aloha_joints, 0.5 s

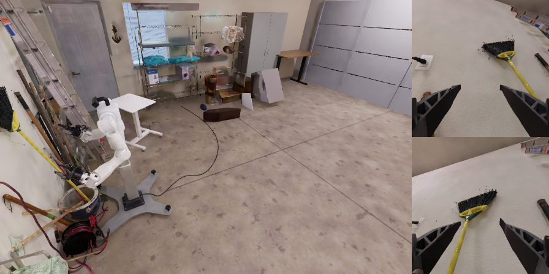R joints -106 -76 85 -105 15 -52 14, 406 -153 1067, 59 31 75, 32 -94 14, 83. L joints 104 -84 -112 -83 -39 -51 -53, 401 308 948, 75 -20 63, -17 -98 -10, 83. Camera -158 1796 1974, -34 -77 -54, -92 40 0
[1.820, -1.461, -1.953, -1.454, -0.687, -0.897, -0.925, 1.00, -1.846, -1.332, 1.476, -1.827, 0.257, -0.905, 0.252, 1.00]

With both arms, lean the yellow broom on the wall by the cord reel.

[1.803, -1.493, -1.868, -1.443, -0.496, -0.678, -0.933, 1.00, -1.745, -1.216, 1.431, -1.842, 0.423, -0.576, 0.387, 1.00]
